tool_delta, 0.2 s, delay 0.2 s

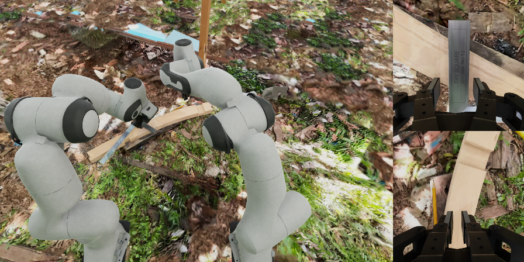R -39 923 820, 0 100 0, 59 0 -81, 12. L -256 1008 705, -5 99 10, -51 6 -86, 40. Camera 1140, 2 84 55, 100 -2 0

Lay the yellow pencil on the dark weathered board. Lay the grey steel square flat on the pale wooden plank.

R500500500500500500501 L501501497500500500502
